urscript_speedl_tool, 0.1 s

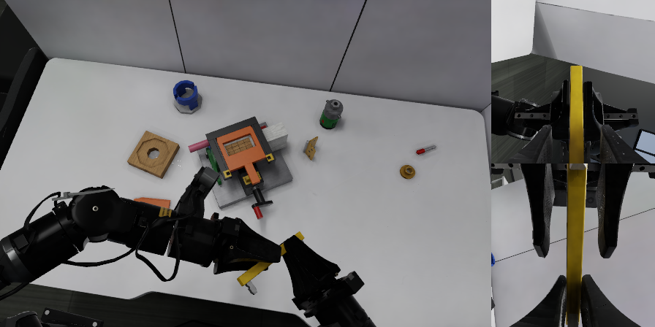R 63 519 88, -59 -12 80, 33 -94 11, 10. L 26 505 77, 93 31 -18, 33 -94 10, 34. Camera 870, 0 92 38, 100 0 0

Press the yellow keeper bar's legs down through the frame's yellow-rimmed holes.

speedl(in_tool([0.000, 0.000, 0.000, 0.00, 0.00, 0.00]), a=5) # right
rq_move(255) # right
speedl(in_tool([0.001, 0.000, 0.003, 0.00, 0.00, 0.00]), a=5) # left
rq_move(168) # left
